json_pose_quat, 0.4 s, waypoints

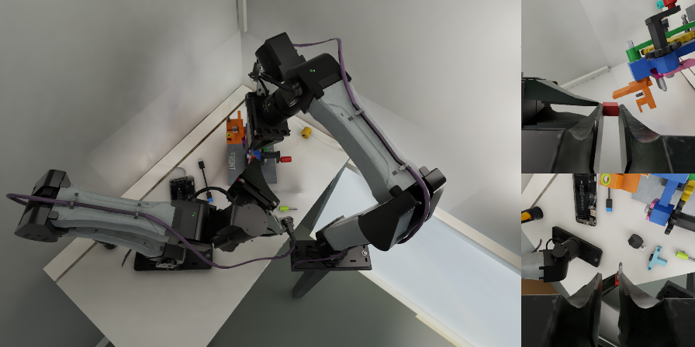R 189 -3 255, 18 50 -85, 24 -86 -45, 17. L 150 -8 223, 84 -47 -25, -3 41 -91, 15. Camera -192 -8 837, 47 -2 -88, -2 -100 1
{"right": {"position": [0.189, -0.003, 0.255], "rotation": [0.248, -0.957, -0.093, -0.120], "gripper": 0.017}, "left": {"position": [0.150, -0.008, 0.223], "rotation": [0.398, -0.273, 0.741, -0.467], "gripper": 0.015}}

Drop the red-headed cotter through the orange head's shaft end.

{"right": {"position": [0.189, -0.013, 0.256], "rotation": [0.228, -0.962, -0.095, -0.113]}, "left": {"position": [0.150, -0.006, 0.220], "rotation": [0.397, -0.269, 0.742, -0.469], "gripper": 0.002}}
